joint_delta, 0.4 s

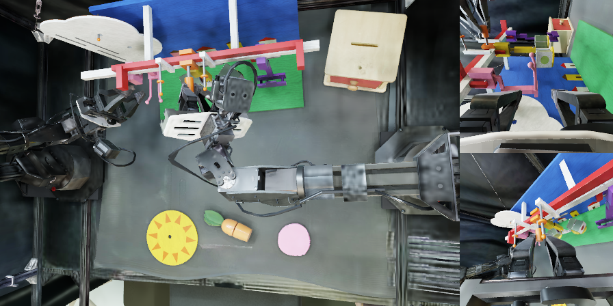R joints 3 1 6 -67 64 137, 145 -3 317, 80 44 -41, 3 -71 -70, 14. L joints 45 -9 77 23 -71 81, 178 182 182, 39 -92 -1, -2 0 -100, 40. Camera 1 -209 875, 5 23 -97, 1 -97 -23

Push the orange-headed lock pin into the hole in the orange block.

R496500503497496499486 L500500500500500500501
